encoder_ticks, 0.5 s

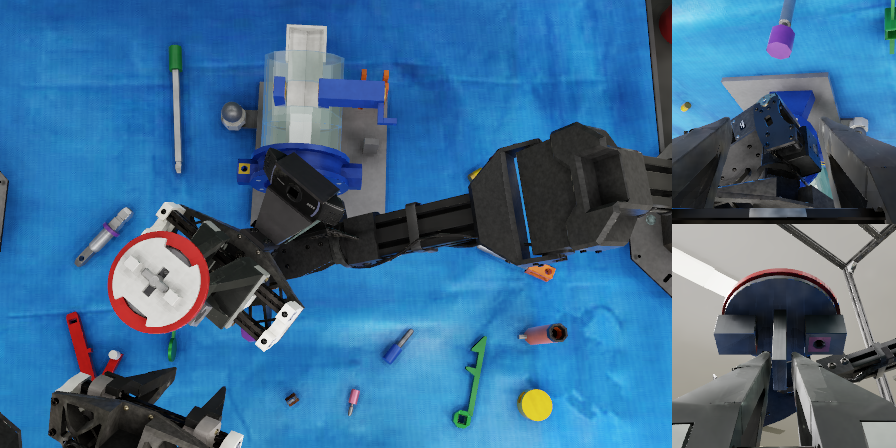R joints 7 57 -21 168 108 -141, -109 105 304, -22 25 94, 63 77 -5, 7. L joints -43 11 4 30 81 57, -192 113 192, 41 -29 -87, 31 94 -16, 41. Camera -168 -2 809, 21 -2 -98, 1 -100 2
2125,2693,1804,3962,3282,448,7,1562,2177,2090,2389,2966,2693,41

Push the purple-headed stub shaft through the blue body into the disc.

2125,2693,1804,3962,3282,448,0,1605,2204,2145,2410,2874,2841,40
